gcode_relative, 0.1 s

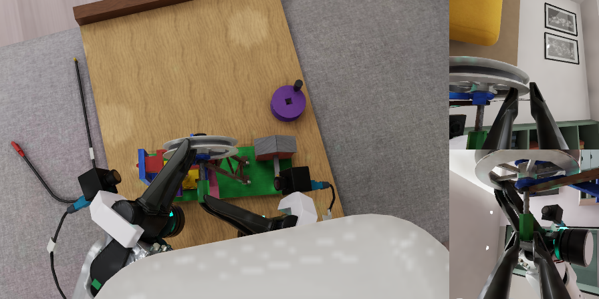R 214 25 232, 55 76 34, 5 38 -92, 12. L 272 36 270, 69 -69 23, 3 34 94, 10. Camera 163 17 781, 19 -4 -98, -20 -98 0

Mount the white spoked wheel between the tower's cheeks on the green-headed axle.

T1 G91 G1 X0.9 Y-0.2 Z0.0 A0.0 B0.0 C0.0 S0.0
T2 G91 G1 X0.0 Y0.0 Z0.0 A0.0 B0.0 C0.0 S0.0
